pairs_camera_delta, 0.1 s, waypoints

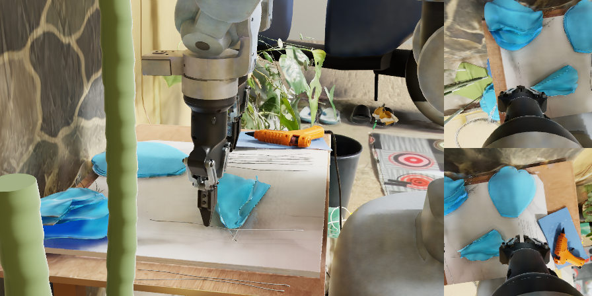R 18 -5 1186, -3 94 34, 34 -31 89, 14. L -22 103 905, -3 93 36, 34 -33 88, 1. Camera 439, 0 -94 -34

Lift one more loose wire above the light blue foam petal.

R: position x=-5 y=+5 z=-3 rotation rx=+0.4 ry=+0.1 rz=+0.0 grip=-1 | L: position x=-6 y=+12 z=-11 rotation rx=-0.4 ry=-0.3 rz=+0.2 grip=-1
